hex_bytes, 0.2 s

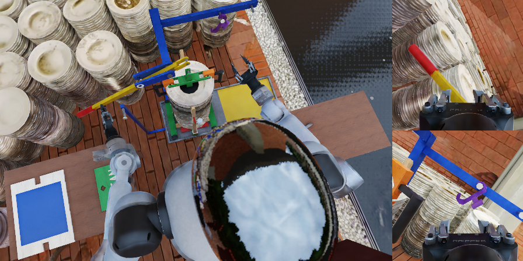R 189 907 556, -47 8 88, 70 -56 43, 53. L -409 895 308, -47 27 84, 23 -88 41, 43. Camera 1474, 0 97 23, 100 0 0

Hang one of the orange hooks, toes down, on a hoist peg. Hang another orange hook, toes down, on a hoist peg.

8177C175B8247B28BE7F77AB86B7C57D47B58D7945
